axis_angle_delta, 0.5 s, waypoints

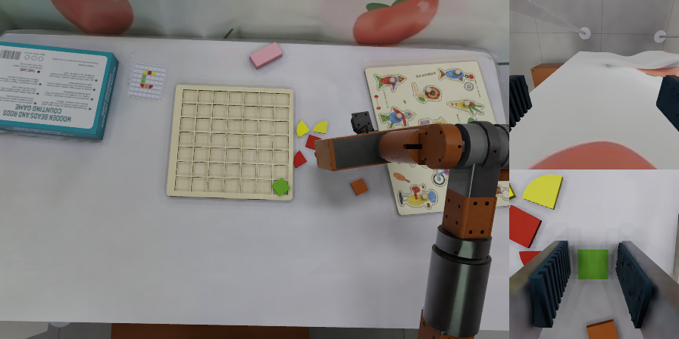R 514 -291 28, 29 4 -96, 14 -99 0, 32. L 262 466 350, -1 2 -100, 100 -1 -1, 88. Camera 321 -107 656, 24 -2 -97, -2 -100 2

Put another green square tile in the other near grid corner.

right position: 0.1 0.0 -1.2; rotation: -0.85 0.27 0.46 0.1; gripper: 3.1
left position: 0.2 0.0 0.2
